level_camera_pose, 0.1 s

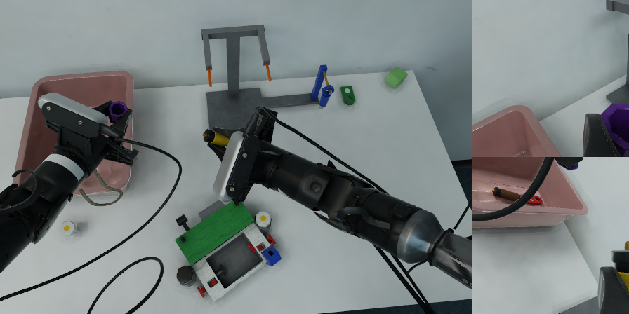R -25 465 266, -73 34 60, 33 -59 74, 20. L -201 476 325, 30 30 91, 90 23 -37, 29. Camera 703, 0 89 45, 100 0 0
R494616317427534560533441574020 L450619331530530591590523463029

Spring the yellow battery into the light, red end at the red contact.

R494625317435547559524439575005 L439620334517535592593525474015
